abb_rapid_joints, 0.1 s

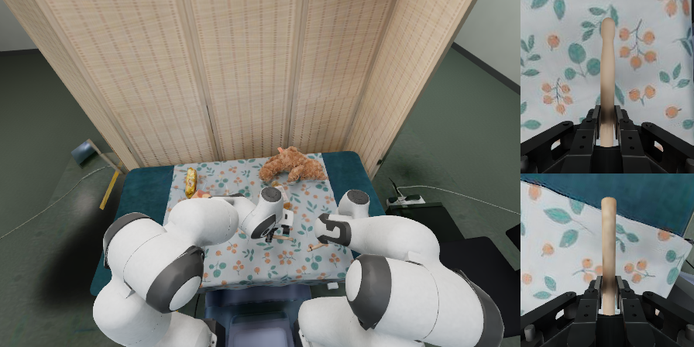R joints -2 -16 -19 -166 -11 151 16, 327 -360 110, 0 -1 -100, -95 -32 0, 15. L joints -19 6 -23 -141 5 147 12, 357 -75 110, 1 0 -100, -97 22 -1, 15. Camera -77 -27 1094, 62 -2 -78, -6 -100 -2
T_ROB_R: MoveAbsJ [-1.8,-15.7,-19.3,-166.1,-11.3,151.0,15.5], vmax, fine, tool0;
T_ROB_R: g_MoveTo 14.9;
T_ROB_L: MoveAbsJ [-19.2,6.2,-23.0,-140.9,4.5,146.7,12.3], vmax, fine, tool0;
T_ROB_L: g_MoveTo 14.9;

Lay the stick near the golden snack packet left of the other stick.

T_ROB_R: MoveAbsJ [-1.6,-15.8,-19.2,-166.1,-10.9,150.9,15.7], vmax, fine, tool0;
T_ROB_R: g_MoveTo 0.0;
T_ROB_L: MoveAbsJ [-19.0,6.2,-22.9,-141.1,4.4,146.8,12.4], vmax, fine, tool0;
T_ROB_L: g_MoveTo 0.0;
